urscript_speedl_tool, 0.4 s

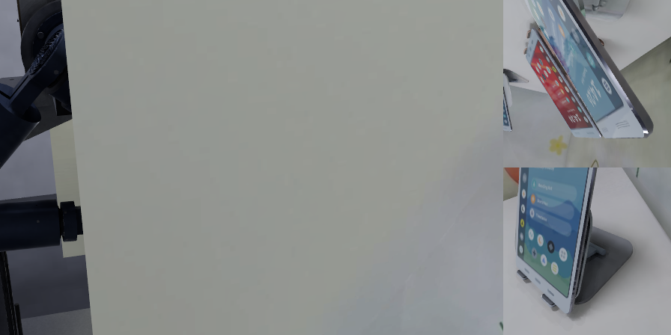R 72 605 1098, 90 34 28, 18 29 -94, 92. L 161 592 1800, 34 66 -68, 81 16 56, 92. Camera 742, 0 37 93, 100 0 0

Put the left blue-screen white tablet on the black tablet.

speedl(in_tool([0.000, 0.000, 0.000, 0.00, 0.00, 0.00]), a=5) # right
rq_move(1) # right
speedl(in_tool([-0.009, 0.001, 0.001, 0.03, -0.04, -0.07]), a=5) # left
rq_move(1) # left
